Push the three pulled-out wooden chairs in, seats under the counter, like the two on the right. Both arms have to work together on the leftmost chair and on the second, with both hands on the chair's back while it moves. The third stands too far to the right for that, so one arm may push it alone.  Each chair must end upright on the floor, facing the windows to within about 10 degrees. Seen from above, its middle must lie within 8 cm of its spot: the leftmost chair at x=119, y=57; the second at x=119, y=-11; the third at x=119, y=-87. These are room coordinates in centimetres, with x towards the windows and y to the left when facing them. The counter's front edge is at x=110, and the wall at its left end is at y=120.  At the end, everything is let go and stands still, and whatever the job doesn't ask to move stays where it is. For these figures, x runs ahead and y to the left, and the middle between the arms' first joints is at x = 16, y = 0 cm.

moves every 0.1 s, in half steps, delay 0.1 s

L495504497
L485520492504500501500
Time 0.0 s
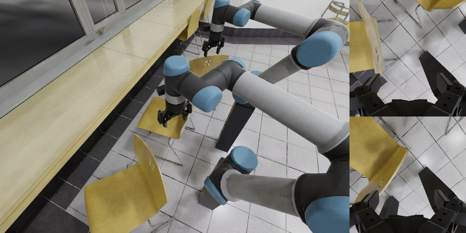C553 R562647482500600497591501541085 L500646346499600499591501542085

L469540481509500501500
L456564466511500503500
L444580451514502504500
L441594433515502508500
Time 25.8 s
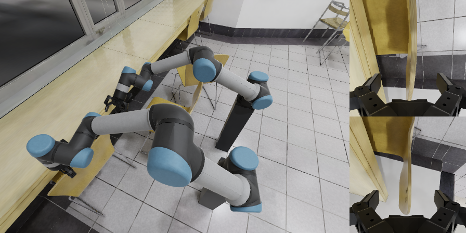C553 R403697397461564434592524469085 L368694310475597502584523451085

R506488504 L504490494
R506488504 L504490494
R506488504 L504492494
R505490503 L504490494
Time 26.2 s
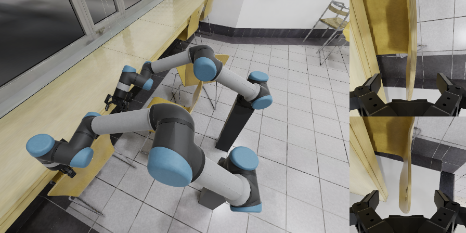C553 R404695398461564434592524469085 L368693310475597502584523451085

R505490503 L504490494
R505492503 L504490494
R505490503 L503492495
R504492501 L503492495
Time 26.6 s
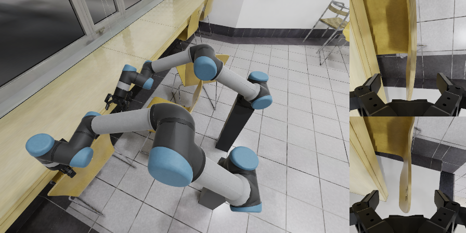C553 R404695399461564434592524469085 L368693310475597502584523451085

R504490501 L503494495
R505492503 L503494495
R505490503 L501496496
R505492503 L501496497
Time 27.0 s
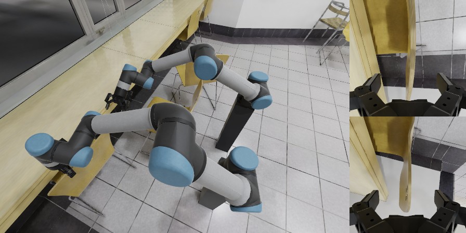C553 R405694400461564434592524469085 L368692310475597502584523451085

R505490503 L501496497
R504492501 L501496497
R504492501
R504494499
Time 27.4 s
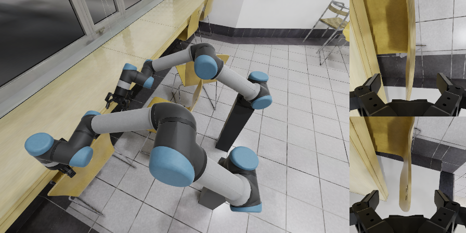C553 R405694400461564434592524469085 L369691310475597502584523451085

R504494499
R503494497
R503494497
R501496497
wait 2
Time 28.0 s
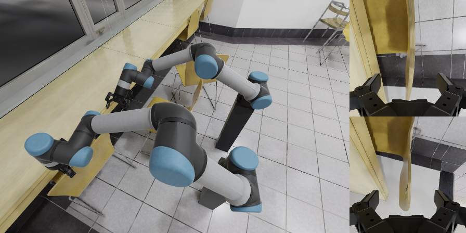C553 R405693400461564434592524469085 L369691309475597502584523451085

R502496508
R508488533503500501500
R519478572507502502500
R532466612511504503500
R549456646515508501500
R569450671517508501500
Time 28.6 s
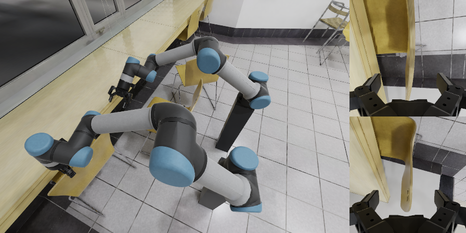C553 R409688414459566437591527469085 L369691309475597502584523451085

R594448690519508500500
R622448698521506500500
R649450698523508499500
R677456687522506497500
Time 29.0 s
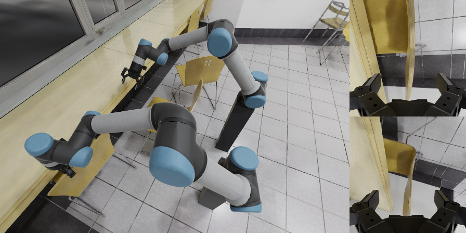C553 R428679448457573447590530468085 L369691309475597502584523451085

R702466671522506497500
R721476648522504495500
R734490622521504493500
R742504593518502490500
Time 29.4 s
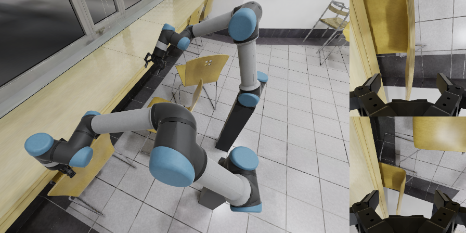C553 R466673478457581460589532469085 L369691309475597502584523451085

R741518564515500489500
R734530534513498489500
R719540510512498490500
R700548489510498491500
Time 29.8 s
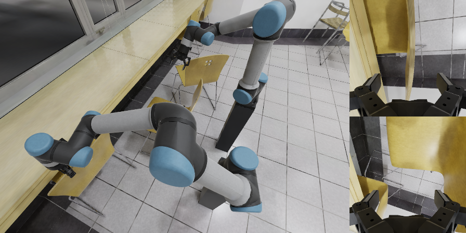C553 R509677489462587467591529472085 L369691309475597502584523451085

R677552475508498491500
R651556466506498492500
R625554464504498492500
R598546465502498493500
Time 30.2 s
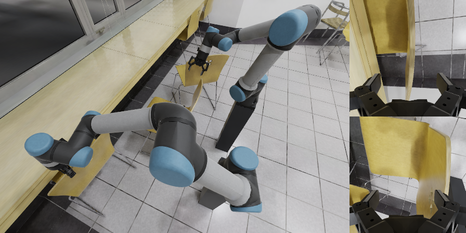C553 R541686484467590471593526475085 L369691309475597502584523451085

R569536472
R541524483
R517512495
R506504500
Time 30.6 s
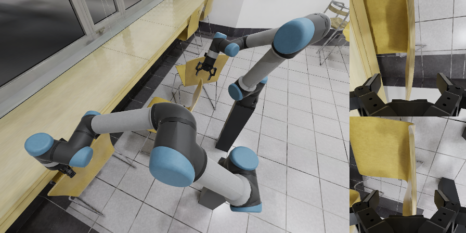C553 R553692479469591471594524475085 L369691309475597502584523451085

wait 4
L502500514
L515494552503500501500
L535488609504500501500
L560480668509500501500
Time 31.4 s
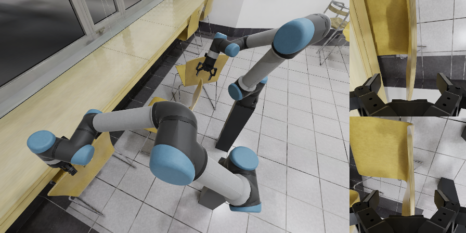C553 R553692479470591471594524475085 L370691314475597503584523451085

L590476715511500501500
L623474746511500501500
L659474762513502500500
L611484670509502501500
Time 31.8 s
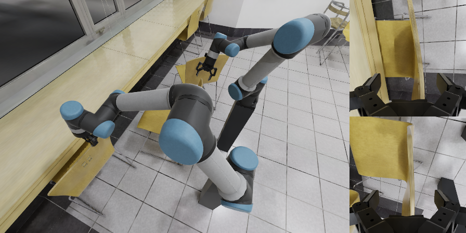C553 R553692479470591471594523475085 L388686353474596508584527453085

L635486667510502499500
L677490681512500498500
L659490657511500496500
L672492638512500498500
